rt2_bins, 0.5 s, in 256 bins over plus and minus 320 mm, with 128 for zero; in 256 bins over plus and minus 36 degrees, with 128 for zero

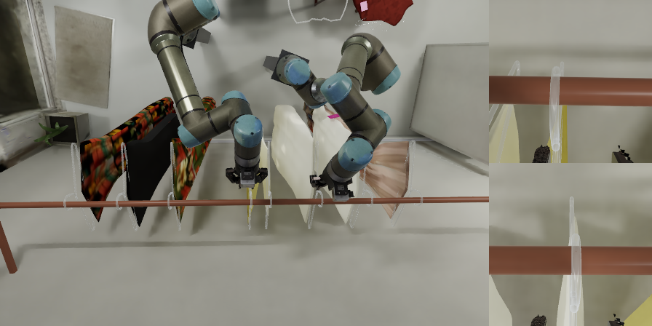R -321 -431 1102, -63 -22 -74, -34 94 0, 38. L -408 -174 1092, -77 -27 -58, -34 94 0, 38. Camera -7 -1 2011, -33 -14 -93, 34 -94 2

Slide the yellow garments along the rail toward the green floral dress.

0 128 128 128 128 128 128 145 129 126 128 128 128 128 145
